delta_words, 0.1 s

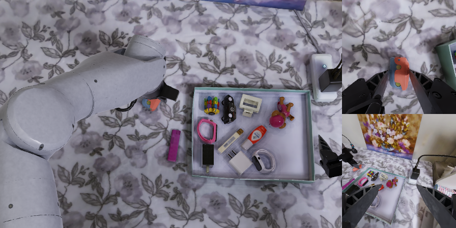R 347 885 254, -20 56 80, 97 -2 26, 78. L -47 1070 405, 5 99 12, 92 0 -39, 41. Camera 1091, 0 95 32, 100 0 0

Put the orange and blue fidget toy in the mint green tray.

L right 4 up 41 away 1 tipaway 0 close 41
